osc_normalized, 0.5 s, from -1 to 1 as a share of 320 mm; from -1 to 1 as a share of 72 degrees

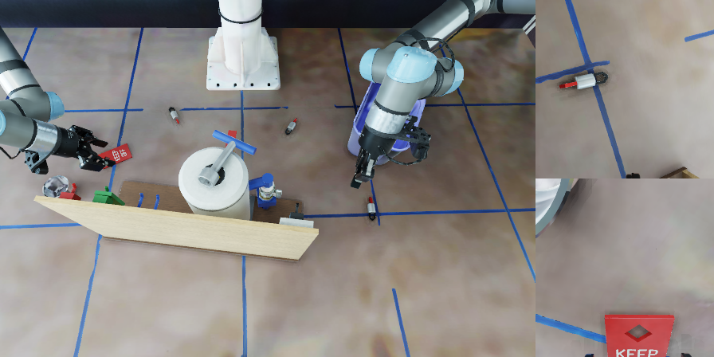R 384 -411 25, -22 45 -87, -90 -45 0, 74. L 563 286 151, 40 -14 -91, 85 -30 43, 0. Camera 849 21 817, -42 6 -91, 5 100 4

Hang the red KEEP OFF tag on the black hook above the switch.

[-0.001, 0.002, -0.003, 0.000, 0.000, -0.005, 0.22, 0.000, 0.000, 0.000, 0.000, 0.000, 0.000, 1.00]
